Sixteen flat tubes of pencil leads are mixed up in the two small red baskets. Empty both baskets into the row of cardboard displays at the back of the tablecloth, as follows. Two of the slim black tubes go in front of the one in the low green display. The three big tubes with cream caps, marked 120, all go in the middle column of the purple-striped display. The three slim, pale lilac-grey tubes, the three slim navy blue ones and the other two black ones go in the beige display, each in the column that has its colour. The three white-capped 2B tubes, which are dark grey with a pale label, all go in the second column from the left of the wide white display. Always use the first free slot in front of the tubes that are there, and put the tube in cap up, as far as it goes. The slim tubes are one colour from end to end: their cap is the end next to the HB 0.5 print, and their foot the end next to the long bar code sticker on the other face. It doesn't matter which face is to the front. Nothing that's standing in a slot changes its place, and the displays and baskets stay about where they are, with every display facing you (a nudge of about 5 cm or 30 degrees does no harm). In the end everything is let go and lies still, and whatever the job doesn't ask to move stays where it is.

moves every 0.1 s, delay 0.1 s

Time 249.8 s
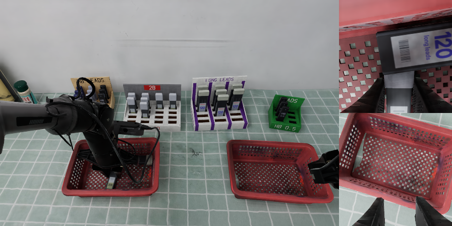C547 R563592302489589545597500523025 L460637324497600499599503487022

L498457501501499501490
L499454501
L500455500
L500466499
L500475498
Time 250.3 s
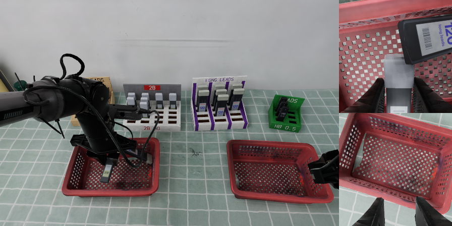C547 R563592302489589545597500523025 L460623325497600501599503487022

L500485498
L500491498
L500493499
L500493499
L500493499
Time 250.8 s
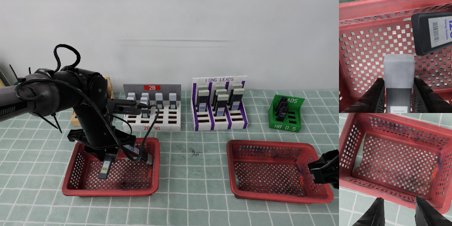C547 R563592302489589545597500523025 L460619325496600500599504487021

L500493499
L500495500
L500497500
hold
hold
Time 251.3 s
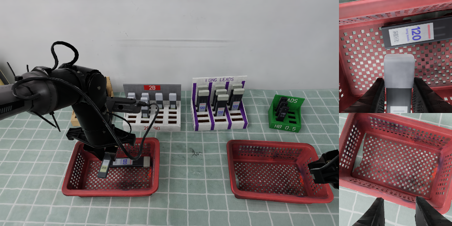C547 R563592302489589545597500523025 L460618325496600500599504487021

hold
hold
R495501499498499502500 L506498499501500497490
R490503499497498503500 L512497498501500495490
R469507498494492511505 L532490495502500487490
R449510496491487518505 L550486491503499479490
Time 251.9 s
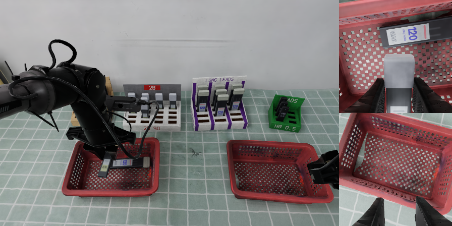C547 R562593301487589544597502524026 L462617325499600501599501488021

R429509497489483526500 L568479488504499471490
R419505499489482531500 L576475488505498467490
R418497504491485534500 L579470488506496464490
R420491509493488535500 L579467488506494462490
R439487511497494528500 L574465493506488461490
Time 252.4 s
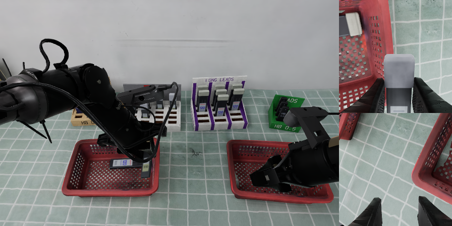C547 R534597300449583521583541539029 L489606320539592508592462491021

R456486512500497521500 L569463497506482459490
R476489509501499512500 L547476505505476467490
R487491505501499506500 L526489511504473476490
R493493503501499503500 L507500512502478487490
R495494502 L498505509501485495490
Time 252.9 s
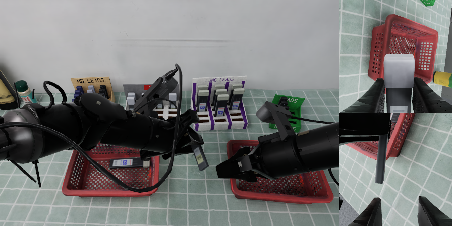C547 R521595302432571517571558540029 L512595320571564529565424508021

R495494502 L497504505501492499490
R495494501 L498503501500497500490
R496495501 L499503500
R498497500 L499504499
L499503499
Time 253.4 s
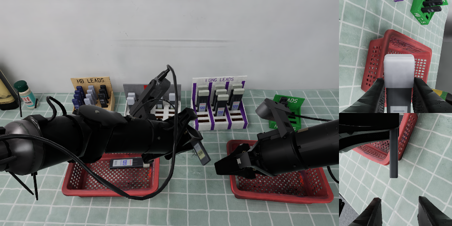C547 R520594303431570517570559540029 L511595323570561537561422513021

L499503499
L499503500
L499502500
hold
hold
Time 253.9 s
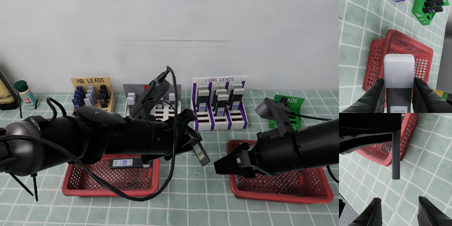C547 R520594303431570518570559541029 L511596323569562537562422514021

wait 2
R498502501499501499500
R496504502497503498500
R490506507497503499500
R485507513499503500500
R483509517
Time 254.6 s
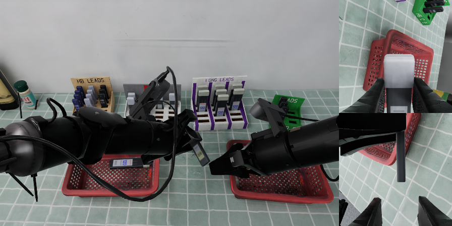C547 R517595303431571516570560539029 L511596323569562537562423514021

R483509519
R487507515
R491505512
R496502508
R499501505
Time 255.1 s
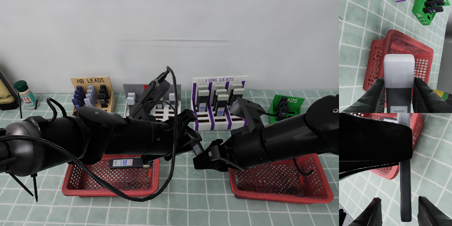C547 R511598308431571516570560538029 L511596323569562537562423514021

R501500503
R501500503
R501500502501501500470
R501500502501501500470
R501501502501500500485
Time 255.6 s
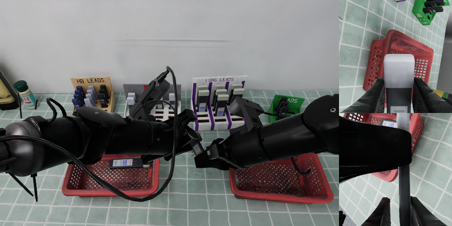C547 R511598309431570516570560538015 L511596323569562537562422514021

R500499501501500500492
R500499500501500500492
R500499500500500500492
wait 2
L498501500500499500520
L496502501499499501520
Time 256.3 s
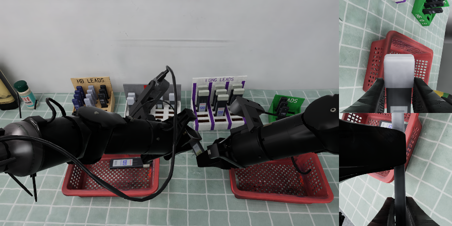C547 R511598309431571517571560538008 L511596323569562538562422513024

L490495494499500501514
L485487488498501500500
L477474487501506498500
R500500500501499500492 L471464488504511496500
R499496503508492499492 L467458484507518494500
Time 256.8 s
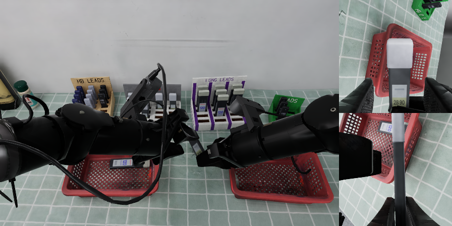C547 R511598309431570517571560538008 L506591319571561535561422512040

R498492507516485498492 L467455478508524494500
R496485511528473497492 L476466480507520495511
R496482514537465497492 L485477485506514497511
R496481512540462496492 L493488492504507499505
R496482511540462496492 L496493498503503500500
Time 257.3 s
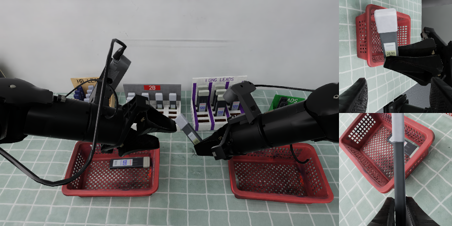C547 R511593314428566520555538574008 L497578312582553521556417493050

R497487507529472498492 L497494501502501500494
R498492504519481499492 L497495502502500500494
R498497500509490500492 L497495502
R499500498503495500492 L497495502
R500501498 L498496501
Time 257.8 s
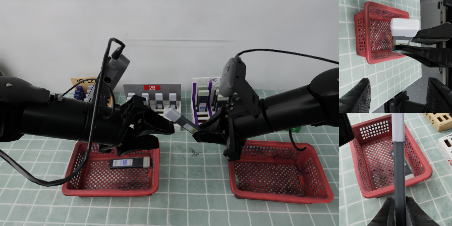C547 R510589318424562519529506596008 L496577312582553520556417492045

R500502498 L499497500
R500502498
R500502497
R500502498
hold
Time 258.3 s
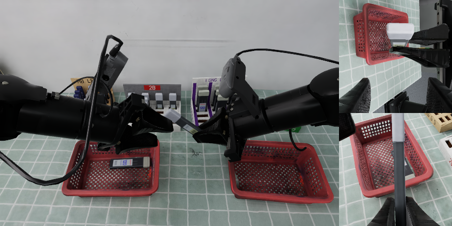C547 R510589318423562518527506596008 L496577312582553520556417491045

hold
hold
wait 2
L502500505499500498500
L504499509498499497500
L508502518499499498500
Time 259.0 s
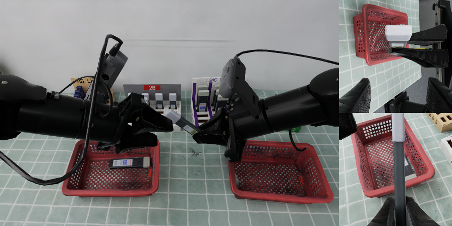C547 R510590317423562517527507596008 L496576312583553520555417490045

L511506526499497499500
L513508529
L515509529
L513507523
L511506518
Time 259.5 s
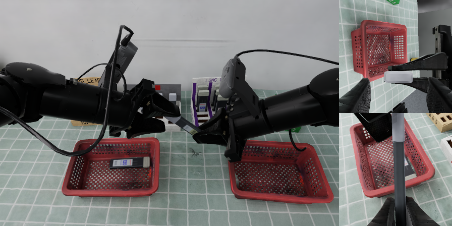C547 R510590317423562517527507596008 L499578322583552522555417491045

L507505512
L505504507
L503503500499501500500
L502502496500503501500
L502502496500503501462
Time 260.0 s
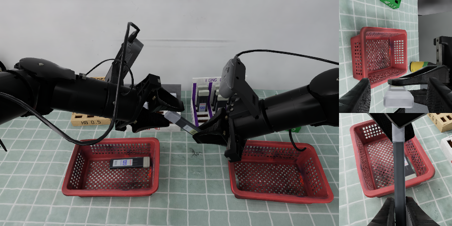C547 R510590317423562517527507596008 L501578325583552522555417491045

L502502496499502501462
L502502498499501500477
L502502498499501500486
L502502498499501500486
L502502498499501500486
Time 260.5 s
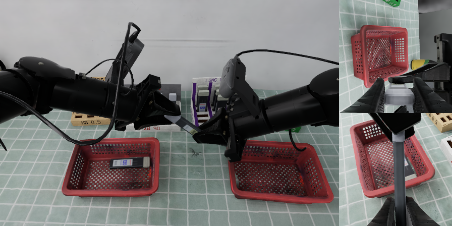C547 R510590317423562517527507596008 L501578324583552521555417490022

L502502498
L502502498
R502499499501499499519 L502502498
R504498498502498498519 L502501498
R513495494499500497513 L502501499
R522491490497502497500
R534492483491509493500 L499501502
R543497477486514489500 L499501502
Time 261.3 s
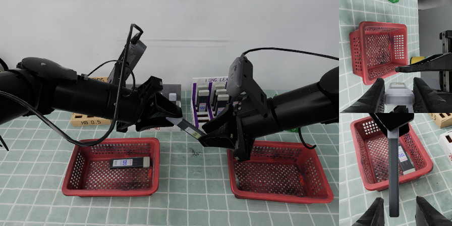C547 R515588316425564517529507596025 L502579323583552519555417490022

R555510472482526483500 L498506503499502508490
R565520469480534478500 L497511504498505516490
R573521473483543478500 L486524516498504531490
R578518478488549478500 L475536525499502542490
R578510485495551482500 L463540543504494547490
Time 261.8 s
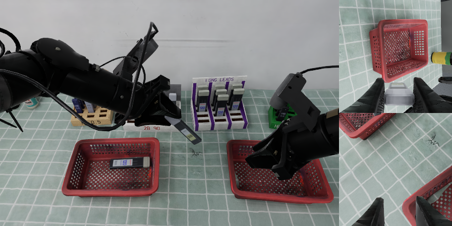C547 R538591305452584525566516573025 L500583327571569514571431486022

R576504490501550485500 L457538554509488547490
R557500495505538489500 L458530563515485542490
R541498498506527493500 L462522568521486538490
R522497500505514496500 L472518560521490528490
R510497501504506498500 L480517550519493520490
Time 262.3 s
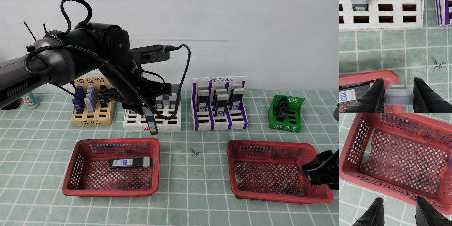C547 R561593301487590542597502526025 L484599348514594531599488492022

R504498502503502499500 L486520534513496510490
R502499502 L488522522508498504490
R502498502 L491518513505499501490
R501498502 L493514508503499500490
R501498502 L494507506
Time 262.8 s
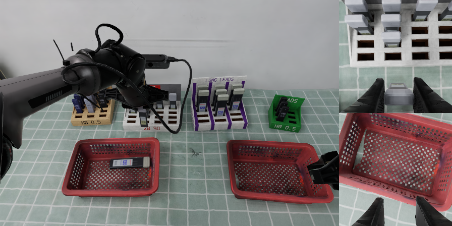C547 R563593301489590543597501523025 L479607358500591542600503494022

R500498502 L496502505
R500499502 L496500505
L497499504
L497499504
L497499504
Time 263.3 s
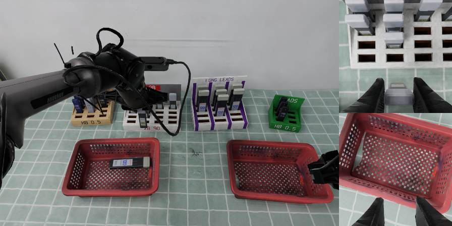C547 R563592302490589545597500523025 L478609358500590543600503495022

L497500503
L498500502
hold
hold
hold
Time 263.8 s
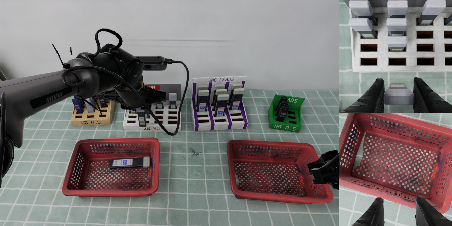C547 R563592302490589545597500523025 L477609359500590544600502496022

hold
L499499501499501501490
L498498502499502502490
L500499508498502501490
L503501514497501500490
L503502516
L503503514
L501505510500499500490
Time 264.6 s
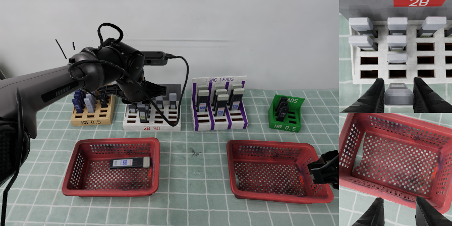C547 R563592302490589545597500523026 L478609365500590543600503495022

L500507508502499500490
L500508504
L500508503
L500507501
L500505501
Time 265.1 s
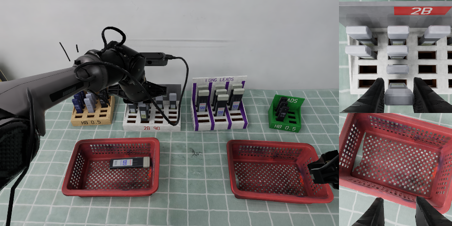C547 R563592302490589545597500523026 L478612367500589545600503496022

L500503500
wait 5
L500502500
L500503500
L500506500
L500508501
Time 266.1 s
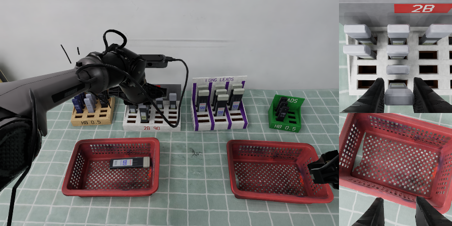C547 R563592302490589545597500523026 L478613367499589545600503496022

L500509501
L501510501
L500508500
L500506500
L500503500
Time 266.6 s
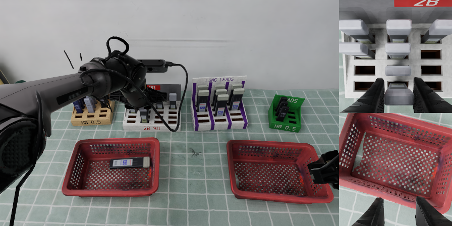C547 R563592302490589545597500523026 L478617367499590544600503496022

hold
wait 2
L501502500
L501504500
L500508500
L501510500
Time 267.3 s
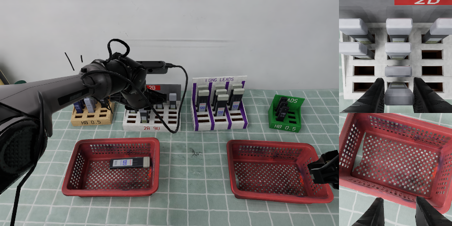C547 R563592302490589545597500523026 L478618367499589545600503496022

L501508500
L501504500
L501502499500500500514
L500502499499500500511
L500502499499500500507
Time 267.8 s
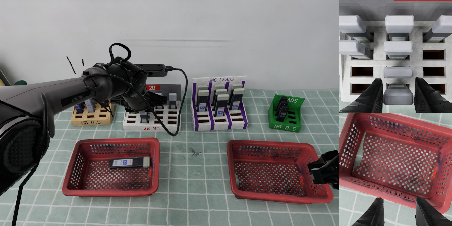C547 R563592302490589545597500523026 L477620368499589545600503496028

hold
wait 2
L503493493499500499500
L505487487497499498500
L503476479497503501500
L502467474497508504500
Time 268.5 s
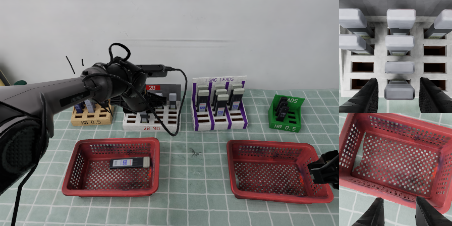C547 R563592302490589545597500523026 L477620366499590543600502497032

L498472471497522511500
L493482469496532516500
L491493462493545521500
L490498456490552523500
L490498452488557523468
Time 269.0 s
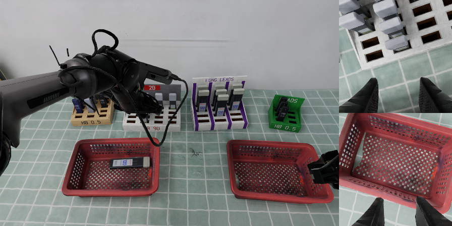C547 R563592302490589545597500523026 L475612356499592539593516466032

L491497450488559521468
L492497451488558518484
L493498452488557515500
L495503462490546511500
L497508470492535507500
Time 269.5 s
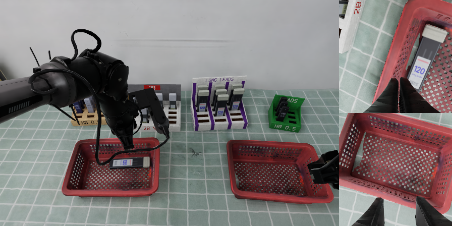C547 R563592302490589545597500523026 L470611335498597522526522406000

L498515483495520504500
L499519492497510502500
L501515498499504500500
L502513501
L502508500
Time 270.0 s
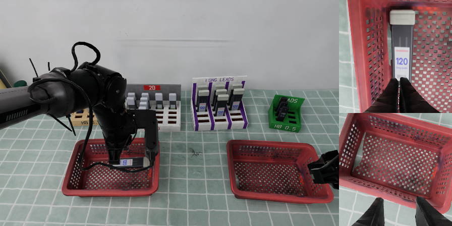C547 R563592302490589545597500523026 L469616330498599517502517401000

L502505499
L501503498
L501502498
L501502498
L501502498
L501502499
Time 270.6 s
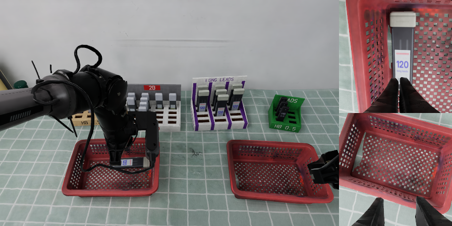C547 R563592302490589545597500523026 L469618330498598517502517402000

hold
hold
hold
hold
L502504499500498499500
L503507499500497499500
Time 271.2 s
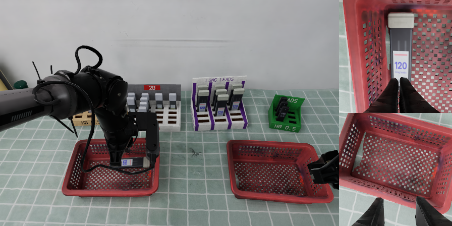C547 R563592302490589545597500523026 L469618330499599517502517401000

L501516501500497500500
L499523503500497500500
L499526503
L499524504
L500519504
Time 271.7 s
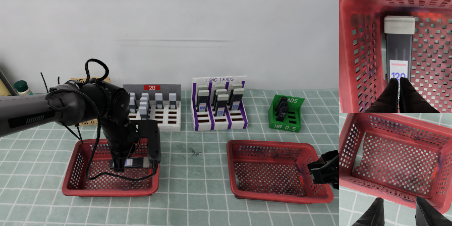C547 R563592302490589545597500523026 L469625330499599516504516401000

L500514504
L498511504501500501500
L495509504502501502500
L495508504
L496508503
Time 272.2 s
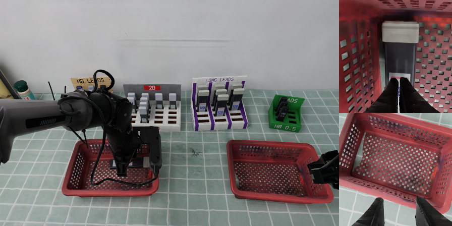C547 R563592302490589545597500523026 L470632331499599517503517401000

L497509503
L497509503
L497508503
L497508502
L497505502
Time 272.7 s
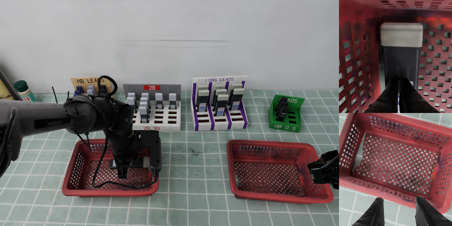C547 R563592302490589545597500523026 L469635332498598517502517402000

L497504502
L498504500499499500500
L500503499499500500500
L499503499
L499504499
L499504499
L499503499
L499503499
L499504499
L499503499
L499503499
L499503499
L499503499
L500502499
L500502499
L499502499
L500502499
L500502499
hold
L500502499
hold
L500502500
L499499499
L498497498501500499500
L495497495
L491498491
L488498488
